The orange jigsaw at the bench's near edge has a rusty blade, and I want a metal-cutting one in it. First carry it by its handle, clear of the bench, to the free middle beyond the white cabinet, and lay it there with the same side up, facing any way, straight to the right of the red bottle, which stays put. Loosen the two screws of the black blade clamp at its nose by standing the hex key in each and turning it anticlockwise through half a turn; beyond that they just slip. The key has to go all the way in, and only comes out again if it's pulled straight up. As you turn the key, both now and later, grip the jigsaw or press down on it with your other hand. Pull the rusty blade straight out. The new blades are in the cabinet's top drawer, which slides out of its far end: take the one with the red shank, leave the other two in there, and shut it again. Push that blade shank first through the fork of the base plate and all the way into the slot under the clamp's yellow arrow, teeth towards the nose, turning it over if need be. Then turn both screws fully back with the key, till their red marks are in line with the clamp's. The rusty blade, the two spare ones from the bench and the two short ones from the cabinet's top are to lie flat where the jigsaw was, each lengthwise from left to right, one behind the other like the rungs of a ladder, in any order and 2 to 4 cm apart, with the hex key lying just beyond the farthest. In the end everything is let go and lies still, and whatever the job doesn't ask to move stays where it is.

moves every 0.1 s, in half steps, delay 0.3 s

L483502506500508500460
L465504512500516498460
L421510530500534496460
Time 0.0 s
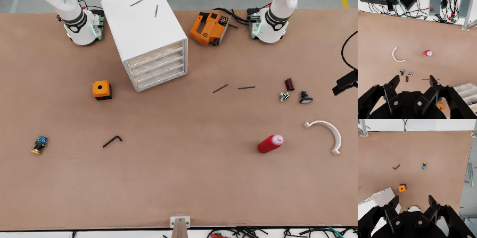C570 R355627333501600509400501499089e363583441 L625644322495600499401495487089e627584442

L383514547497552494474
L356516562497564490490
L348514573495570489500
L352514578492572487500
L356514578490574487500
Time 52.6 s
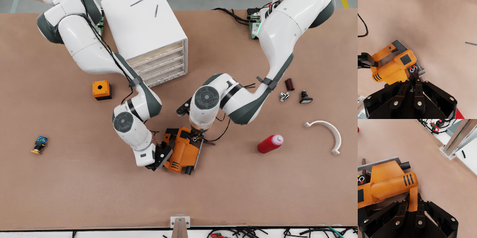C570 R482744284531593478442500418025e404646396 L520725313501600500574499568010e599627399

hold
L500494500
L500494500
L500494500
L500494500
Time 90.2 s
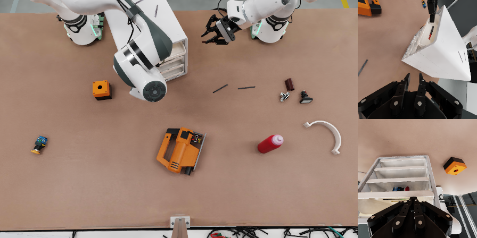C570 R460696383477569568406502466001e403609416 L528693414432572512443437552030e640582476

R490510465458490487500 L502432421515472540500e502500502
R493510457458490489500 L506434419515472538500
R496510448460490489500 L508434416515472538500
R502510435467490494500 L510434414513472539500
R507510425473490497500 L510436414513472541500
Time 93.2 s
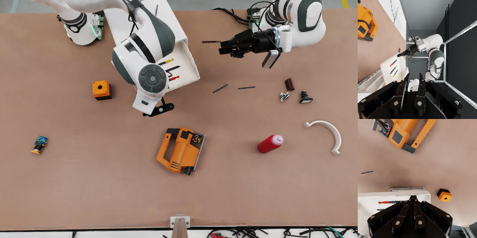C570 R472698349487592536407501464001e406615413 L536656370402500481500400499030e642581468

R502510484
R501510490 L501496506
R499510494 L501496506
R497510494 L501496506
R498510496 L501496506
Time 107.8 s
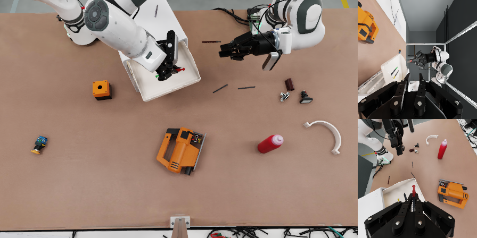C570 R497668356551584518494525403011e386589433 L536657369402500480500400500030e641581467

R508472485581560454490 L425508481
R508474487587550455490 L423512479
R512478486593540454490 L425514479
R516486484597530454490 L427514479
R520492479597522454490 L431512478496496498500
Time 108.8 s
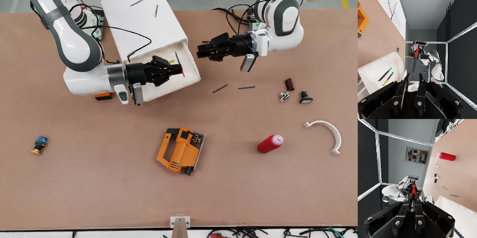C570 R502657350598505520497599489011e380592424 L514656368402500482500400498030e630581459

R506492499510500501490 L497508490494494501500
R506494499508500501490 L497506490494496501500
R504498500508500503490 L497506492494496501500
R502498500506498503490 L497508494
L497506494
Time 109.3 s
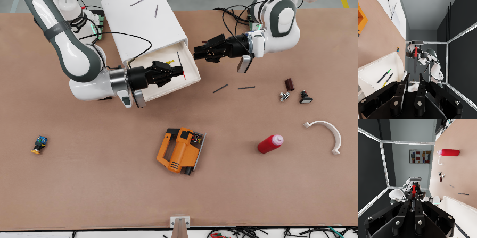C570 R503657350598500520501600498011e381595421 L513656367402500481500400499030e627581457

L500502496
R500506502 L502498496
R500506504 L504496498
R500506504 L504496498
R500506504
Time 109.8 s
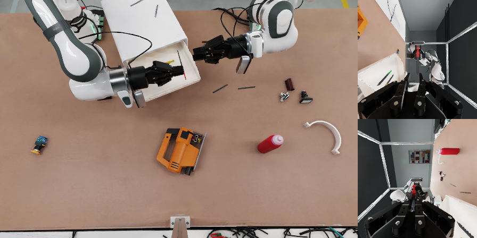C570 R503656349598499520501600501011e381595421 L512657366402500480500400500030e626581457

R500506504
R500506502 L500498504
R500506502 L500498504
hold
hold
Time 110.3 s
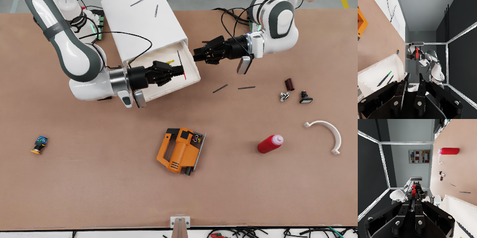C570 R503657349598500520500600501011e381595421 L513657365402500480500400501030e626581457

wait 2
L494500501
L486498502
L472496499
L459494495
L463496490
L460500489
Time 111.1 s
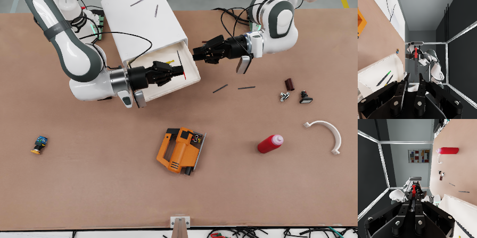C570 R503657350598500521500600501011e381595421 L512656366402500480500400501030e626581457

L460504487
L460504487
L462506488
L466506488
L469506490
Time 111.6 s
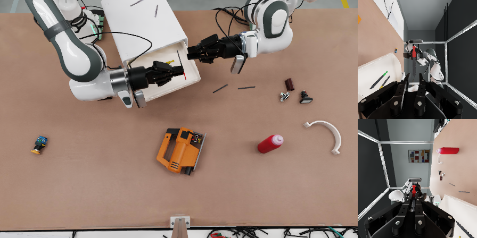C570 R503657350598500521500600500011e381595421 L506655366402498481502400501030e623581455

L472504489
L474504489
L477504491
L481506492
L485506492
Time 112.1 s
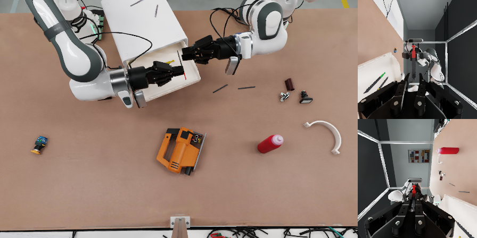C570 R503657350598500521500600500011e381595421 L502655365402498481502400501030e620581454

L487506494
L489504493
L491504495
L491504495
L491502495
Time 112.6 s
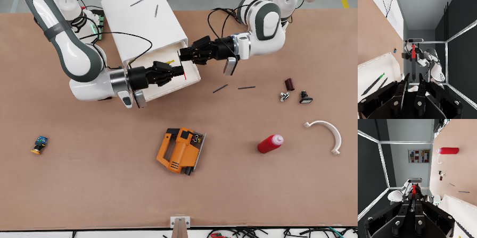C570 R503657350598500521500600500011e381595421 L501655364402498481502400501030e619582453

L494502497
L498502496
L502502496
L503500496
L504500498
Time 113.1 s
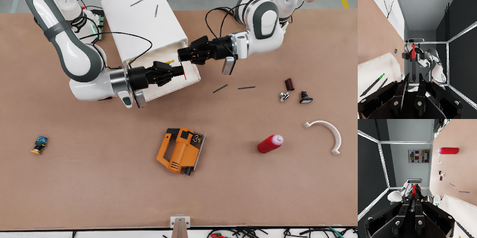C570 R503657350598500521500600500011e381595421 L499656364402500480500400500030e618582453

hold
hold
hold
hold
L500498502498500500470
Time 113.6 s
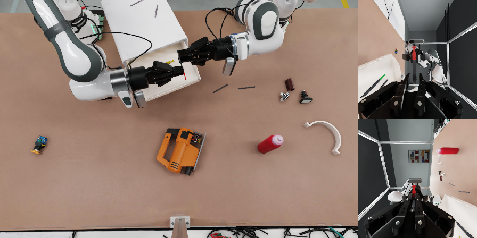C570 R503657350598500521500600500011e381595421 L499656363402500480500400500030e618582453

L502498502498500500470
L502498502498500500470
L502498502498500500485
L502498502498500500488
L502498502498500500489
L502498502500500500489
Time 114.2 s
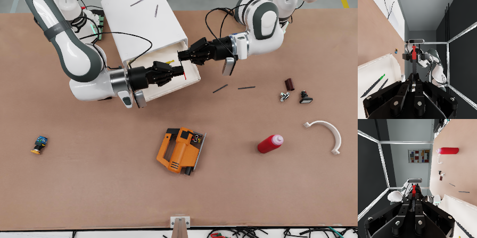C570 R503657350598500521500600500011e381595421 L499656364402500480500400501012e618582453

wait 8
R500500500500502500524
R500500500500502500524
R500500500500502500524
R500498500500500500512
hold
hold
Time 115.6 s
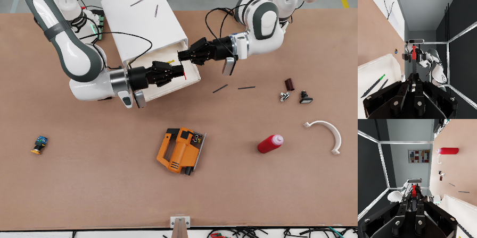C570 R503657349598500521499600500034e381595421 L499656363402500480500400501012e618582453

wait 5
R496498500
R494498499
R469498494 L508500501
R444498489 L517500504
R417502484497500508500 L541502507
R399504484494498517500 L562500513
R409512483485496544500 L573508501486502488490
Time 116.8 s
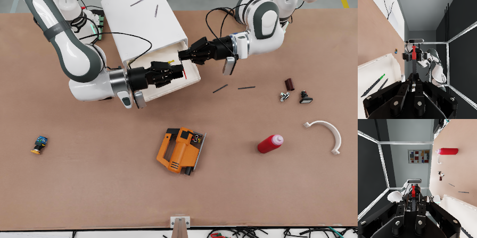C570 R502658348598501520499600500035e380594421 L500656364402500480500400501012e620582454

R428518485480496567500 L575514491475502477490
R451526480474496588500 L564530462454502455490
R471526475471496596500 L551544439438502439490
R480536470472492600500 L538554419429508428490
R483548464474490600500 L529558404424512421490
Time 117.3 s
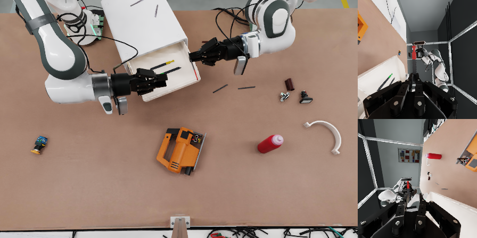C570 R487664342593531521470595490035e378592424 L512659362403509479489401509012e624581456

R481566458478488599500 L523566394425522416490
R480580448482486599500 L523578388429528414490
R481596444490484598500 L522592382435536411490
R481606440494484597500 L525602378441542411490
R483612446498488583500 L529606376447550412490
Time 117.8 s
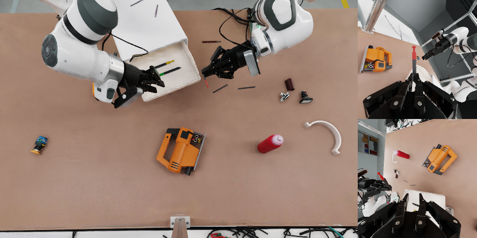C570 R481670338549586514419551471035e385593427 L523668349414544474449432552012e623581455

R485614456500490568500 L533608375455554413490
R485608476501496544500 L539612376466560416490
R479600494501498526500 L547614375474564417490
R476574503502500514500 L552620379484572419490
R473550507501500508500 L558624378492576418490
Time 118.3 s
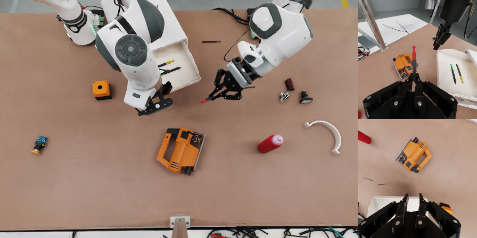C570 R479689333500599512408505462035e400607416 L532683331441577475449489586012e612585445

R475528507 L566630379500584421490
R477518507 L570634379509588424490e411634352
R477510507 L563638390514580434490e424646352
R479508507 L556642398517570442490
R479506507 L535646425513550460490
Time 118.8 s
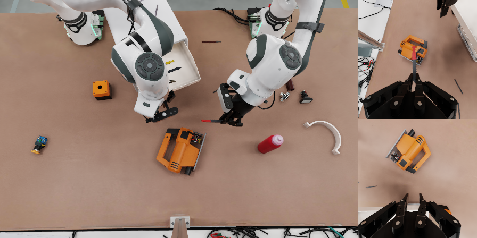C570 R479698333496599513408502462035e404612414 L545700314476596489497511599012e599596429

R481504506 L516648450511532472490
R485502506 L505646473508518485490
R491498505 L503638488507512489490
R494498503 L501612490505508493490
L501590490503506496490
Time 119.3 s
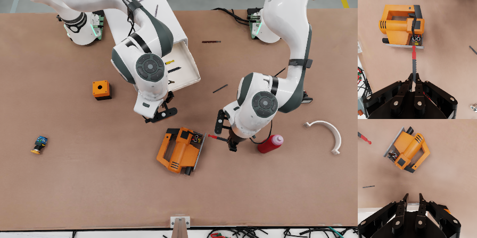C570 R477700333494599513408499461035e404612414 L553722302497600498527502596012e590614412

L501562492504504498490
L501544492
L499534494
R504502500 L499532494
R504502500 L500532496
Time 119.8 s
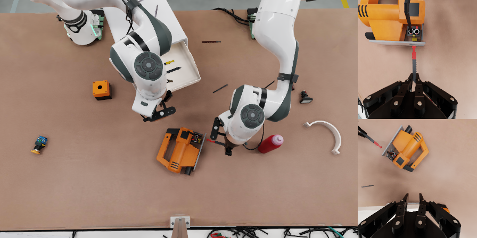C570 R476699334494599513408499462035e403611415 L553734302500600499529501596012e587621409

R504502500 L500534498
R504502500 L500532498
R504502500 L500524498
L500512498
hold
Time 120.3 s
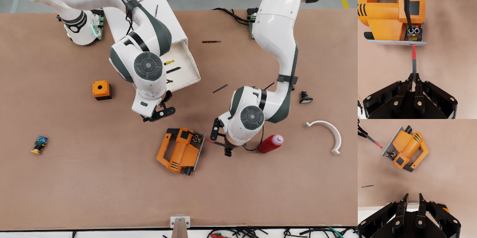C570 R476699334494599513408499462035e403611415 L553736301499600500530500595012e587623408

L500494502
L500492504
L503494506
L505496505
L505496505
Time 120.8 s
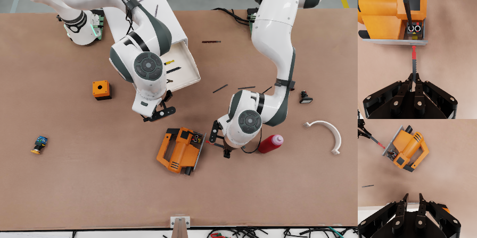C570 R476699334494599513408500462035e403611415 L552738300500600500531500595012e587625406

L505496505
L503496506
L503496506
L503496506
R500500502 L503496506
R499500506 L503498506
R494498517502500500500 L505500505
R489498528 L502500504
R481498543504502502500
R475494555506502503500
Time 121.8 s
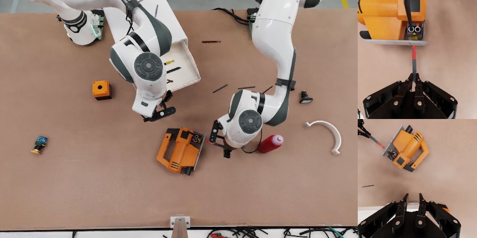C570 R476699334494599513408500461035e403610415 L552738301500600501530499595012e587625406

R465488573511502505500
R460482583515502504500
R453480594517502506500
R450478603521502506500
R449478611523502507500
